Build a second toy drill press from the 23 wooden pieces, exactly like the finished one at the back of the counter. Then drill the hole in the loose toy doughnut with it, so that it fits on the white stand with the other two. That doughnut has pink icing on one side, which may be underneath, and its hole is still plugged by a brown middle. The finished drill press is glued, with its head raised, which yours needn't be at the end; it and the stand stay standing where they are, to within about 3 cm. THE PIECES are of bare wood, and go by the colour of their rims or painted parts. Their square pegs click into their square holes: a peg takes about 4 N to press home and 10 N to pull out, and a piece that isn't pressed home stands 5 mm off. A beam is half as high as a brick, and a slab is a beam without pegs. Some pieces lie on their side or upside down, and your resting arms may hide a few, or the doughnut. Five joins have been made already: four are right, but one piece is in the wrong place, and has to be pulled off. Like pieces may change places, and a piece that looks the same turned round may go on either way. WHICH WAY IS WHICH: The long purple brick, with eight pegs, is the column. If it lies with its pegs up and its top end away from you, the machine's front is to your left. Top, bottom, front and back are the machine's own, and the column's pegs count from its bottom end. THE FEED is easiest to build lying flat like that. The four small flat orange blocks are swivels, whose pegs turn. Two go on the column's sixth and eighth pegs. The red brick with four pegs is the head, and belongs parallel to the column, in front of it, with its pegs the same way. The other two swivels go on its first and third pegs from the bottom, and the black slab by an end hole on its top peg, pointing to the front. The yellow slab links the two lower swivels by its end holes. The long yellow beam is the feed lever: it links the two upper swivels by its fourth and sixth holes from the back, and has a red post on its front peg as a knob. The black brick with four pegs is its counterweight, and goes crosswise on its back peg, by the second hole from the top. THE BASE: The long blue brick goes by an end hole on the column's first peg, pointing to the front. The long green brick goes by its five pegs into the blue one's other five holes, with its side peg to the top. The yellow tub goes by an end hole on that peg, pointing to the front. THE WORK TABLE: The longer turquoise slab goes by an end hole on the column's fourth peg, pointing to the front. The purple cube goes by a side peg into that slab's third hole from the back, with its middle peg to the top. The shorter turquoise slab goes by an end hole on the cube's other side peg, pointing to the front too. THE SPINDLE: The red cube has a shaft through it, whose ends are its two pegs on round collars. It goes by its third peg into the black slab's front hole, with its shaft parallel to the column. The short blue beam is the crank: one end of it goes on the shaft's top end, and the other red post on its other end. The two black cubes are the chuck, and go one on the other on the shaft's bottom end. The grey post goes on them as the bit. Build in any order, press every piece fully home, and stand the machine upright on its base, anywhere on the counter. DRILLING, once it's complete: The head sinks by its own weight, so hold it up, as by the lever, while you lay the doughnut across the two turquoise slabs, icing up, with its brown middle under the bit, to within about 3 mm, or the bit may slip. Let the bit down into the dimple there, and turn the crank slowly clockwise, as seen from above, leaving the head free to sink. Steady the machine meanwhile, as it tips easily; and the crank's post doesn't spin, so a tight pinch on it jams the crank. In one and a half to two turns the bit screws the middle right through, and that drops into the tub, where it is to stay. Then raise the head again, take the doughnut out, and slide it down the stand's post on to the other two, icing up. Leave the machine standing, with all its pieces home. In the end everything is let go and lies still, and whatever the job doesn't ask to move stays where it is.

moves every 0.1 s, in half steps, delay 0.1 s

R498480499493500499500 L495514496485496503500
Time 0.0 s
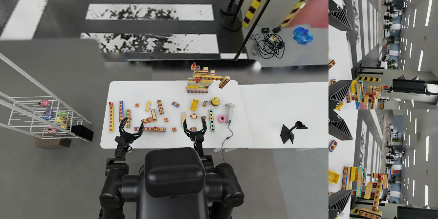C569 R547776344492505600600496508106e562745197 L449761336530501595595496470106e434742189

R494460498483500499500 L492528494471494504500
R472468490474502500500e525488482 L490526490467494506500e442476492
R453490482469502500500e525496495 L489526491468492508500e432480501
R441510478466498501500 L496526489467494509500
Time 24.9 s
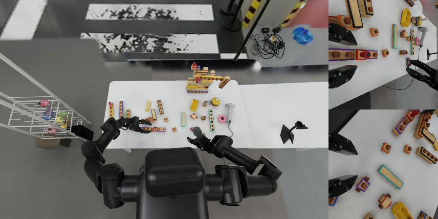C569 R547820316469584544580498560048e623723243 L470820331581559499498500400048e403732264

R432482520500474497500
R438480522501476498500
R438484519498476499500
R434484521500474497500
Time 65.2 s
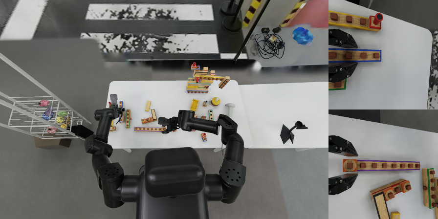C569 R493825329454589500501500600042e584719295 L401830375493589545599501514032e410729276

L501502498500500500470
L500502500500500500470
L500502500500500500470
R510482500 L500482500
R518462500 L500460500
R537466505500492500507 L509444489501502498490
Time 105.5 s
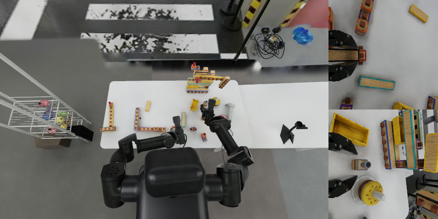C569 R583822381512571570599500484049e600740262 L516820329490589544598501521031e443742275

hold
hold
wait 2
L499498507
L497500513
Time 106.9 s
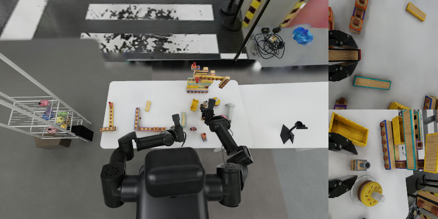C569 R583822382511571570599500484049e599740262 L515820334491589545598500521031e443741277

L496504502
L497504500
L497504500
L498504499
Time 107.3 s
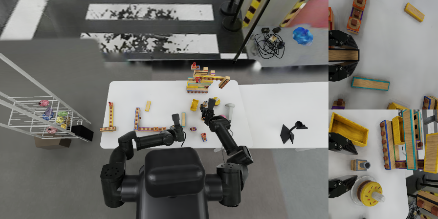C569 R583822382511571570599500484049e599740262 L515820335490589545598500521031e442740278

L498504499
L498506499
L500504497e502492510
L501504496e502492510
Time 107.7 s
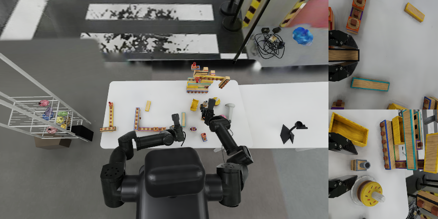C569 R583822382511571570599500484049e599740262 L514821335490589545598500521031e442740278

L501504498
L503502497
L499500502
L496500505
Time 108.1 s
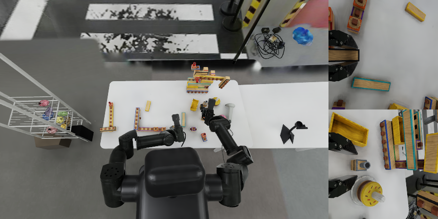C569 R583822382511571570599500484049e599740262 L515821334490589545598500521031e443739279

L497502503
L501502498
L500502500
L500502503e502492510
L499504502e502492510
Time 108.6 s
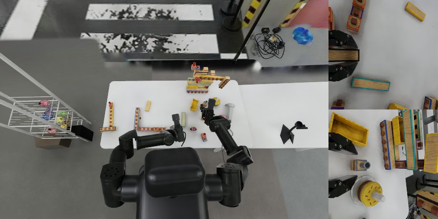C569 R583822382511571570599500484049e599740262 L515822335490589545598500521031e443739279

L499502502
hold
hold
hold
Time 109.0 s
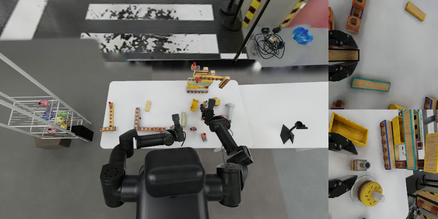C569 R583822382511571570599500484049e599740262 L515822335490589545598500521031e443738280

hold
L498504499
L498508499
L497510497
L497514495
L497512495497500503490
L495510493
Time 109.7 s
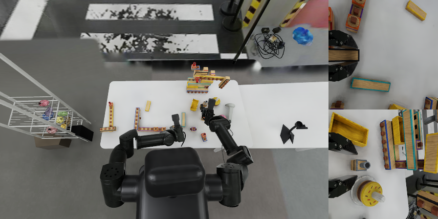C569 R583822382511571570599500484049e599740262 L515823335490588546598500521031e443738280

L494508495
L492510494
L492510494
L492508494
L492508494
L492508494
L492508494
L492508494
L492508494
L494508495
R501512511498500499500 L494508495
R502524523 L494508495
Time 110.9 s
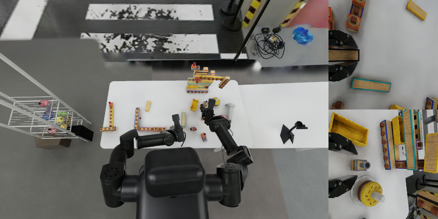C569 R583823382511571570599500484049e598740263 L515824335490589545598500521031e444738280

R504524524 L494508495
R508520519 L494508495
R507518516 L494508495
R506516518 L494508495
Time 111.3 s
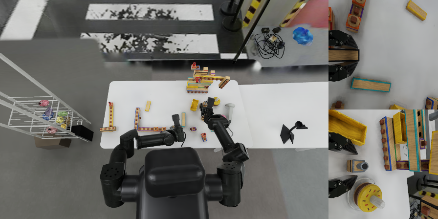C569 R583827386511571570599500484049e594740267 L515824335490589545598500521031e444738280

R504512514 L494508495
R504508511 L494508495
R503504505500502500460 L494508495
R502502501500502500460 L494508495
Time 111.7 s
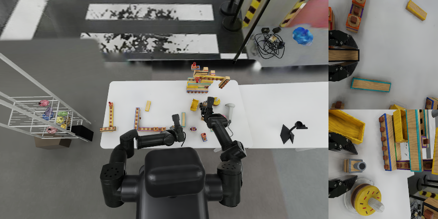C569 R584830389511571570599500484045e591740270 L515824335490589545598500521031e444738280

R503500500500500500460 L494508495
R503500500500500500470 L494508495
R503500500500500500470 L494508495
R503500500498502499470 L494508495
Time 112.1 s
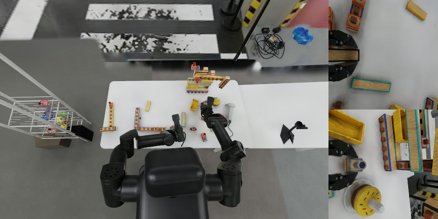C569 R583830389511571570599500484031e591740270 L515824335490589545598500521031e444738280

R502480494 L494508495
R500460490 L494508495
R496454471 L494508495
R490460448502502501490 L494508495
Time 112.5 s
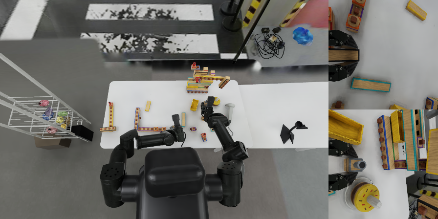C569 R584825387513571569599499483031e595739268 L515824335490589545598500521031e444738280

R487470443 L494508495
R487472440 L494508495
R489470437500502500490 L494508495
R489470434 L494508495
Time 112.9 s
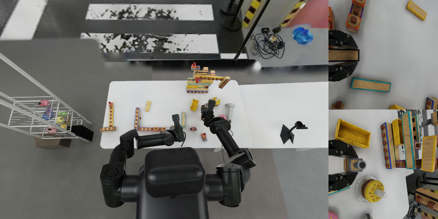C569 R582818376513571569598500481031e602740257 L515824335490589545598500521031e444738280

R487474433500502500490 L494508495
R490476440e516502446 L494508495
R489482450e509502454 L494508495
R495488465 L494508495
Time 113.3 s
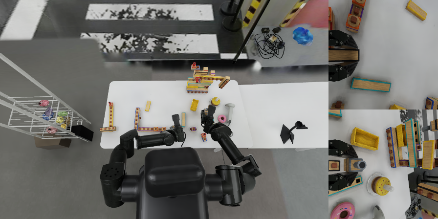C569 R579812364514571569598500480031e607739247 L515824335490589545598500521031e444738280

R497502472500502500490 L494508495
R498512477 L494508495
R496516479 L494508495
R495512483 L494508495
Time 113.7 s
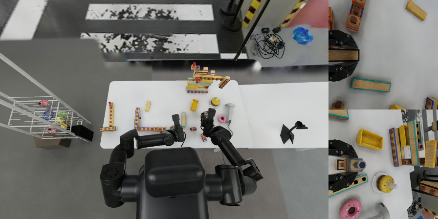C569 R579813358515571569598500479031e608740242 L515824335490589545598500521031e444738280

R495514491 L494508495
R497514497 L494508495
R498516499 L494508495
R500516500 L494508495
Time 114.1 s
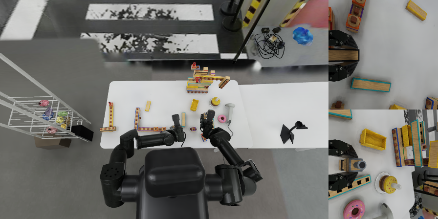C569 R578815357515571569598500479031e607740241 L515824335490589545598500521031e444738280

R498512499 L494508495
R500506500 L494508495
L494508495
L494508495
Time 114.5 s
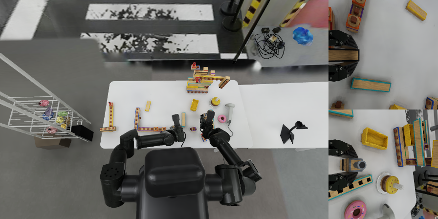C569 R579817357515571569598500479031e607741241 L515824335490589545598500521031e444738280

L494508495
L494508495
L494508495
L494508495
L494508495
R500502497500502500490 L494508495
R500506497 L494508495
R500508497 L494508495
R501508496 L494508495
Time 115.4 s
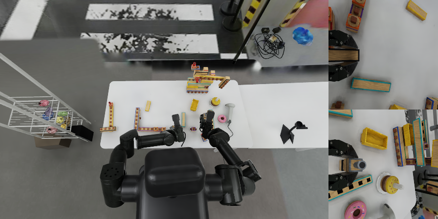C569 R578818357515571569598500478031e606741241 L515824335490589546598500521031e444738280

R500504497 L494508495
R500504497 L494508495
R500506497 L494508495
R500506497 L494508495
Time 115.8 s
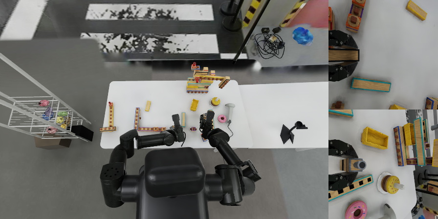C569 R578818357515571569598500478031e606741241 L515824335490589546598500521031e444738280

R501504498 L494508495
R500504500 L494508495
R500504500 L494508495
R499504502 L494508495
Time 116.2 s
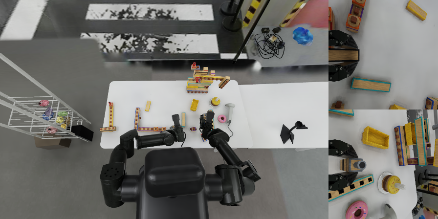C569 R578819356516571569598500478031e606741241 L515824335490589546598500521031e444738280

R500504503 L494508495
R500504503 L494508495
L494508495
L494508495
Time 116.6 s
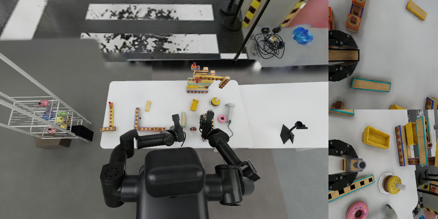C569 R578820356515571569598500478031e605742241 L515824335490589546598500521031e444738280

L494508495
L494508495
L494508495
L494508495
L494508495
L494508495
R500504497 L494508495
R500508497 L494508495
R499512494 L494508495
R499516494497500500490 L494508495
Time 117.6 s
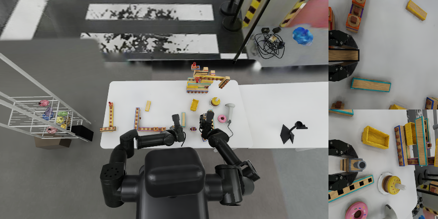C569 R578820357515570569598500478031e605742241 L515824335490589546598500521031e444738280

R499516492 L494508495
R500514490 L494508495
R500514487496500499490 L494508495
R500512487 L494508495
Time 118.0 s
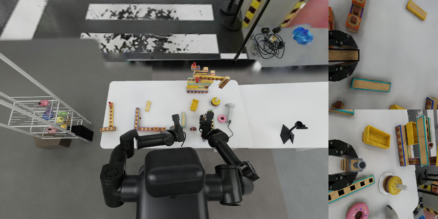C569 R578822357515571569598500478031e604742241 L515824335490589546598500521031e444738280

R499512489 L494508495
R499512489 L494508495
R499512489 L494508495
R499512489 L494508495
R500512487 L494508495
R500512490 L494508495
R500512490 L494508495
R500510490 L494508495
R500510490 L497482497
R500512490 L500456500502502501490
R500512490 L503452505509514508490
R500510490 L505462509516522515490
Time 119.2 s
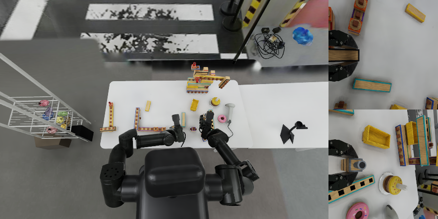C569 R578822357516571569598500478031e604742241 L514820334489588546598502519031e442738281

R500510490 L502474504516526521490
R500512490 L504474501515526523490
R500512490 L507470503516526521490
R500510490 L507470503515526520490
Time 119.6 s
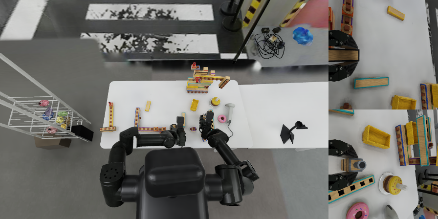C569 R578822357516571569598500478031e604742241 L514814335486581558599515503031e443735284

R500510490 L505472504515526520490
R500512490 L506472505516526521490
R500512490 L507472503516526521490
R500510490 L507472503516526521490
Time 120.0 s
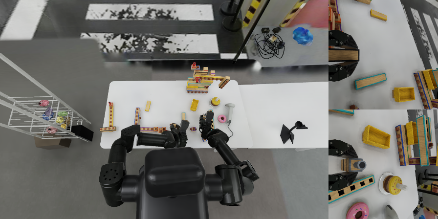C569 R578822357516571569598500478031e604742241 L515810335486572568594531487031e444732287

R500510490 L507472503516526521490
R500512490 L509474505516526521490e498504496
R500512490 L515474507516526521490e493544458
R500512490 L513484500514522521490
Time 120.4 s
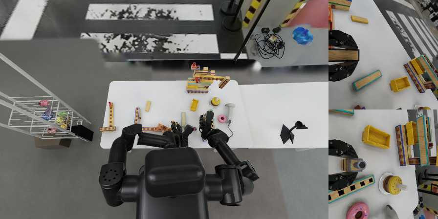C569 R578822357516571569598500478031e604742241 L517804337491560580584548473031e445731288

R495486496 L517494498512520517490
R490460500497498500490 L522492508516524518490
R468446505499494502490 L518500507515522520490
R453442511497492500490 L513506506513520519490e509512486
